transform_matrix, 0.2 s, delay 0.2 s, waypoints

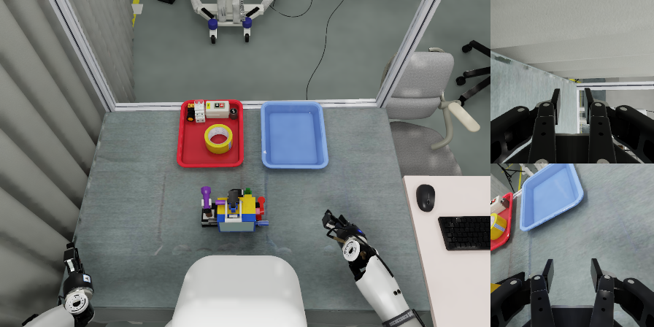R 440 -308 155, 79 15 -60, -17 -88 -44, 49. L 323 499 165, 87 42 -26, 28 0 96, 29. Camera -14 -23 1292, 49 0 -87, 1 -100 0
right matrix: 0.592 -0.175 0.787 0.440 -0.454 -0.879 0.146 -0.308 0.666 -0.444 -0.600 0.155; gripper: 0.049
left matrix: -0.407 0.284 0.868 0.323 0.905 -0.002 0.425 0.499 0.123 0.959 -0.256 0.165; gripper: 0.029

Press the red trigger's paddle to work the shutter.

right matrix: 0.295 -0.350 0.889 0.391 -0.674 -0.735 -0.065 -0.401 0.677 -0.580 -0.453 0.155; gripper: 0.050
left matrix: -0.404 0.281 0.870 0.323 0.907 -0.003 0.422 0.499 0.121 0.960 -0.254 0.165; gripper: 0.028
